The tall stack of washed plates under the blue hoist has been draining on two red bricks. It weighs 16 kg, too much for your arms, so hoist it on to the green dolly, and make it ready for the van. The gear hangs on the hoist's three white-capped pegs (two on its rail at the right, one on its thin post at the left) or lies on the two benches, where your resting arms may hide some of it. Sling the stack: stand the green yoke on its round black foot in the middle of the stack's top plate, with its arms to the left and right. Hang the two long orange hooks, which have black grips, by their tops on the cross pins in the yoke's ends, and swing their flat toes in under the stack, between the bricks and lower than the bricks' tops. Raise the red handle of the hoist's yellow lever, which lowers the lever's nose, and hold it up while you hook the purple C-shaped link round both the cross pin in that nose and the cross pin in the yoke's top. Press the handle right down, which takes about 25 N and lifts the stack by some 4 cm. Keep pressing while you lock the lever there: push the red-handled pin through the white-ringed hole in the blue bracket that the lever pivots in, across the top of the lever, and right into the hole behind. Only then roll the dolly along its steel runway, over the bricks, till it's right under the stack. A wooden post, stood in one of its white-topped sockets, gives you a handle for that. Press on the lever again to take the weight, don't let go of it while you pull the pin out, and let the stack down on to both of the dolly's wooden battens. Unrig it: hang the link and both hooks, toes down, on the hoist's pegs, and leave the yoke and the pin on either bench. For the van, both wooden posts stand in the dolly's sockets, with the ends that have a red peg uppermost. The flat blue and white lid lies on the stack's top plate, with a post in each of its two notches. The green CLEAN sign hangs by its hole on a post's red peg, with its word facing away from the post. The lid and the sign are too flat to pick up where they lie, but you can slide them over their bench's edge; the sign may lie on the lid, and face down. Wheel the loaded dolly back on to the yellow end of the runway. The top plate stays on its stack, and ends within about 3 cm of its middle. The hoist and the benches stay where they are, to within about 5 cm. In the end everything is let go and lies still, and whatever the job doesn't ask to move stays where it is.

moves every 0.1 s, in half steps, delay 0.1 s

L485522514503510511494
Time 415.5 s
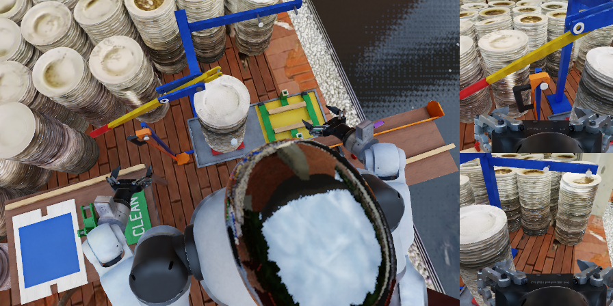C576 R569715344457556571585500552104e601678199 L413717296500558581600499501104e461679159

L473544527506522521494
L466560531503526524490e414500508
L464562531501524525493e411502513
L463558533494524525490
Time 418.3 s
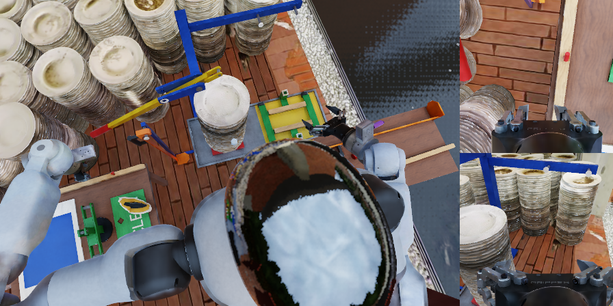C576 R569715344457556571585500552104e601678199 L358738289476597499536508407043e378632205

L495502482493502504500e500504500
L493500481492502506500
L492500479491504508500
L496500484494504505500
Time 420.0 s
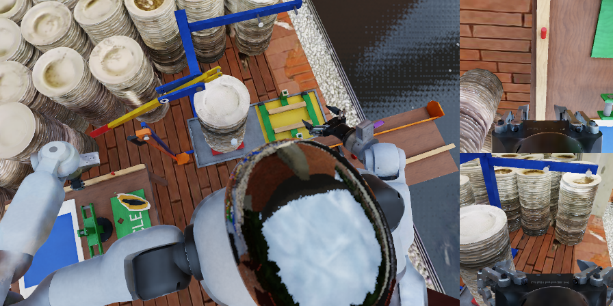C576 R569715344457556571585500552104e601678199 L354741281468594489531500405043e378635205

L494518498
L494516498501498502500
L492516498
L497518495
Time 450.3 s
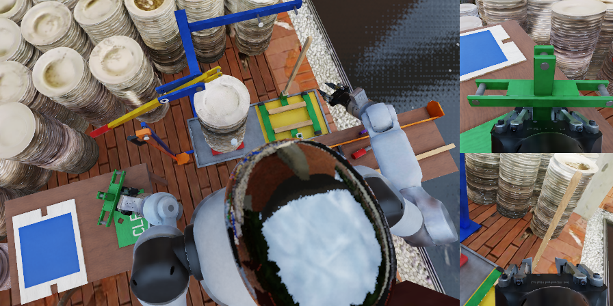C576 R592743382464563568572473564037e630679241 L392736270429568518524499597028e456688167

R512490472495488490495 L527486543504514499490e503512511
R516488461492486485495 L534486554502518499490e504516516
R524482455493484481500 L545486568504522495490
R511488472495490488500 L524484545504514499490
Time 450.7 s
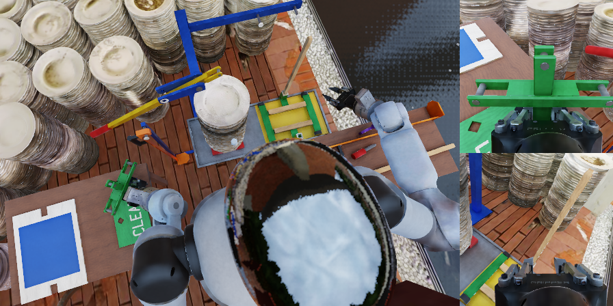C576 R595741375464570562563470571033e635672240 L399735279433570526535498594028e455690169

R512490472495488490500 L526484545504514499490
R515488463492484485500 L536486553502520499490
R523484459491484483500 L547486566503524497490
R510490474495490490500 L527486543504514499490
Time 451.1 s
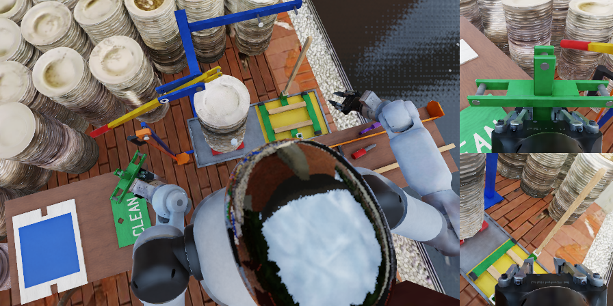C576 R598739367465576554554469578033e639664238 L406735288439571534547497588028e453693173

R512490474495490488500 L529484544504514499490
R515488463492484485500 L539484551502518499490
R518482460491482483500 L548484562503522497490
R511490476495490490500 L528484540504514499490
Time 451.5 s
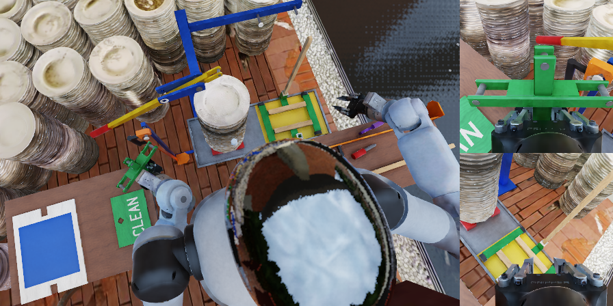C576 R601736361468582547544469584033e641658237 L414734297445572542557496582028e450696177

R510490474495490490495 L530484538504514499490
R515490463492486485495 L542484548502520499490e467512528
R518484460491482481500 L553482560502524499490e460518536
R509490476495488488500 L528484538504514501490
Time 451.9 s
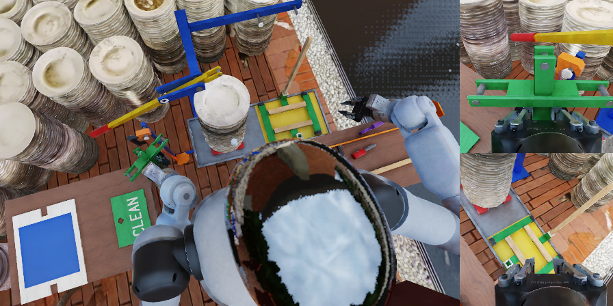C576 R604734354472587540534470589028e643653236 L422733306452573549567495574028e446698181

R509490478495490490500 L533486535504514499490
R515490465490486484500 L544486542502518499490
R520486462491484483500 L557482555502522499490
R511490478495490490500 L533486535504514499490e464508531
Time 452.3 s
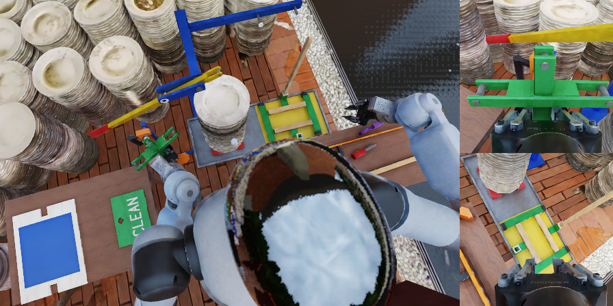C576 R607732347477592533523472593028e644648235 L430731313459573554575493566028e442701187

R511492478495490490500 L536486534504514499490e457504531
R515490469492486485500 L543484538501518502490
R517488463491484481500 L562480552504522501490
R509492478495490488500 L536486532504514501490e471506535
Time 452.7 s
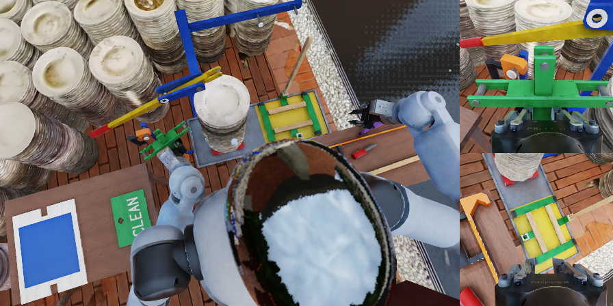C576 R611731341484595527513475596028e645644234 L439730320466573560582493556028e437703193

R506494479493490489494 L538486532504514499490e462504537
R515494471490486484494 L545484538503518503490
R515490469491482483500 L561482547504522501490
R508494479495488490500 L537486530504514501490e469502541
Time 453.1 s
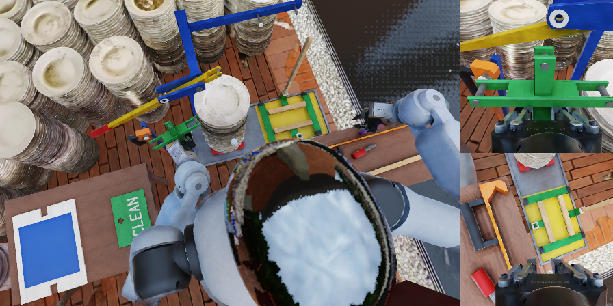C576 R613729336491598520503480598023e645641235 L449728327473572564589493546028e432705201

R507496483495490490500 L539488530504514501490e460500544
R511496476492486485500 L547486539505518506490
R512494472491482483500e509460517 L563486546506522502490
R507496483495488490500e508464515 L539488530504512501490e472498546
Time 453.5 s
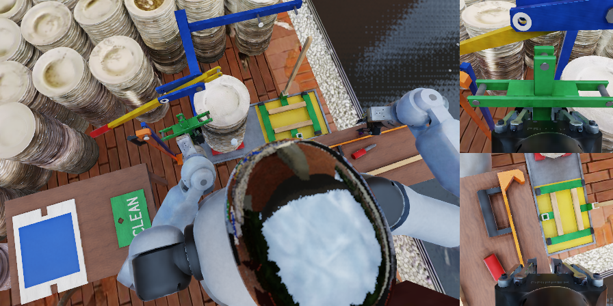C576 R616729331498599514493485599023e646637236 L459727333480571568593493535028e428706210

R506500485493488489500 L535490531505512504490e466496552
R509502484492486485500 L544490542507518506490
R510502482491482483500 L560494549507520504490
R503502489493490489500 L536494532505510504490e479496550
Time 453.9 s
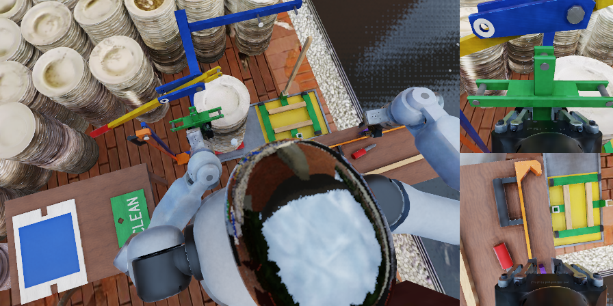C576 R618729328507599509484492598023e648632240 L468727340486568572597494524028e424706219

R502504494495488490500e507470531 L533498535505510504490e475492557
R508508494492486485500e509464540 L538500549508514507490
R509510490491482483500 L550502557508514507490
R504506495495488490500 L531500534505508504490
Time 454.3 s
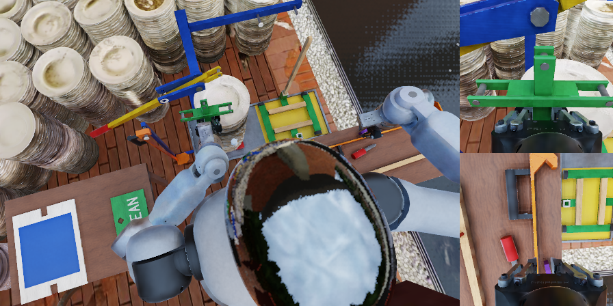C576 R619730326515599505474499597023e649628245 L476729348490566575599497516028e422706229

R499504498 L526500539505506504490e488492555
L528504554509504505490e490490568
L531504564509504505490
Re502488509 L523502542505504504490
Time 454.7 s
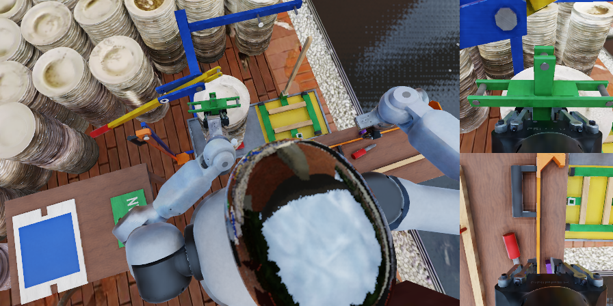C576 R619730326516599505473500596023e649626248 L482731357491563577599499512028e423705239

Re502488509 L514500536506500502490
L512498537508498502490e499494537
L514498536506498500490e498492541
L509496532506500502490
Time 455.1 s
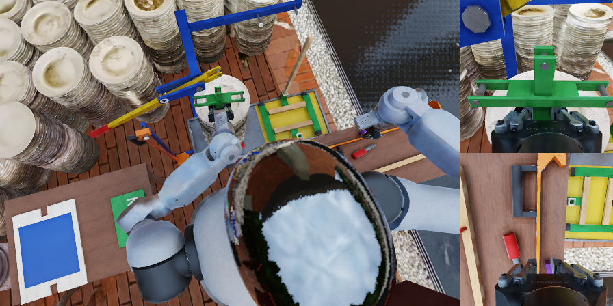C576 R619730326516599505472500596023e649625248 L485733363490561579599499513028e424705245

L507496525
L506494521504500499490
L505492518
L506492516506498500490
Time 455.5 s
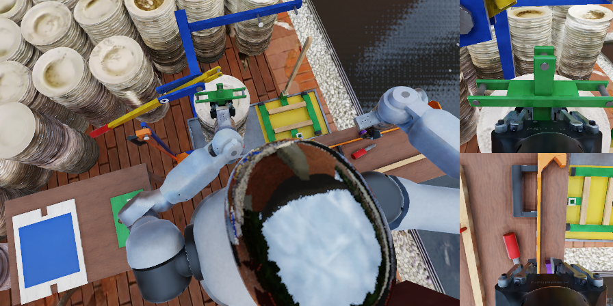C576 R619731326516599505472500596023e649625248 L486734366490560579599499512028e425705249

L506492516e498492522
L506494514e494490525
L501490517
L498490512
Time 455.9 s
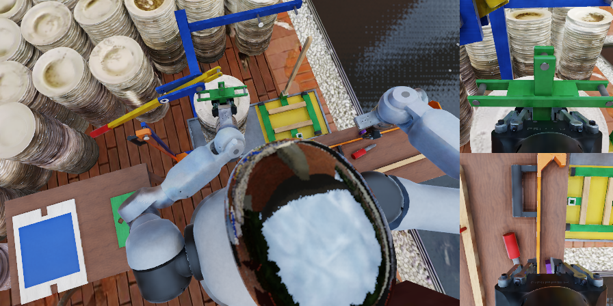C576 R619731326516599505472500596023e649625248 L487734369490559580599499513028e425704252

L502490507
L501490504
L501490504
L501492502
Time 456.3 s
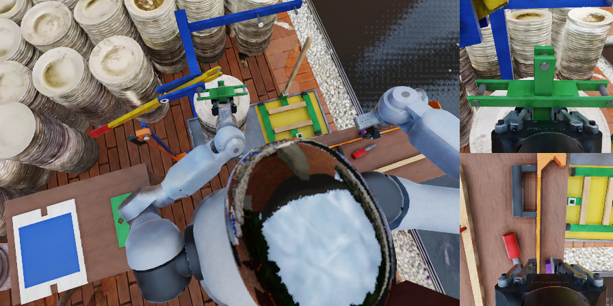C576 R619731326516599505472500596023e649625248 L487734369490559580599499513028e425704252

L501494502
L502494501
L500496500
hold
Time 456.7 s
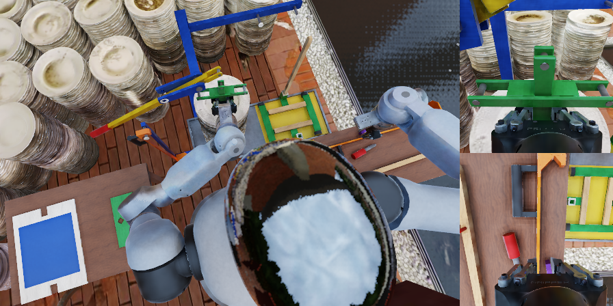C576 R619731326516599505472500596023e649625248 L487733369490558581599499513028e425704253

hold
hold
L501504498
L499510498
L499514496
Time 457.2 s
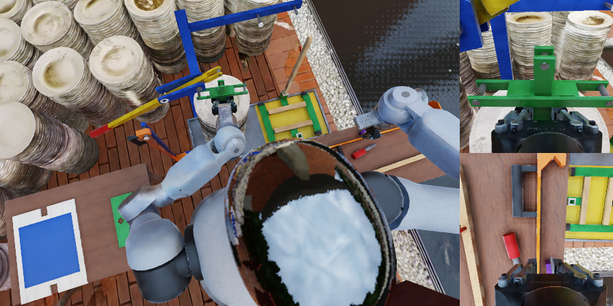C576 R619731326516599505472500596023e649625248 L487733370490557581599499513028e425704252

L495520494
L496522493
L495520494497500503490
L497520495
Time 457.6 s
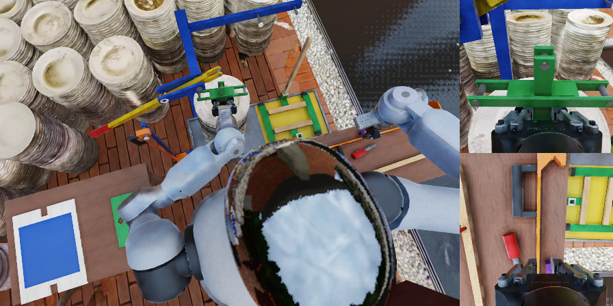C576 R619731326516599505472500596023e649625248 L487735369490558581599499513028e424704252

L497520495
L499518496
L498520493
L496520493
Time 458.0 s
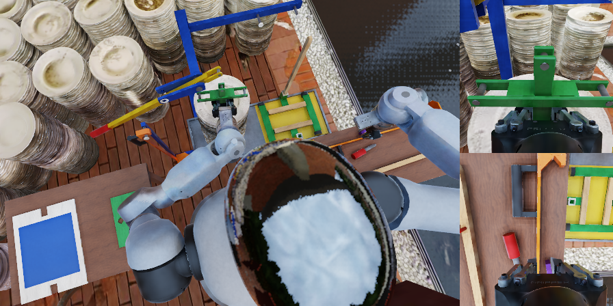C576 R619731326516599505472500596023e649625248 L487737368490558581599500513028e424704251

L495518494
L497516495
L497514497
L497516497
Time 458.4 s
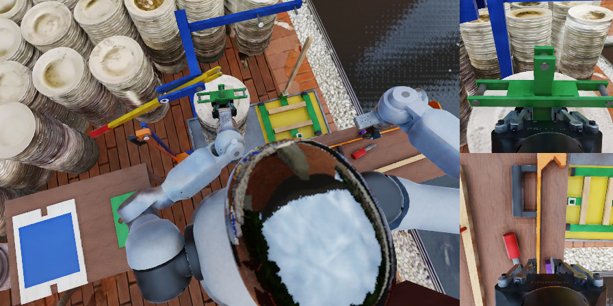C576 R619731326516599505472500596023e649625248 L487739368490558581599500513028e424704251

L497516497
L497516497
L497516497
L497514497
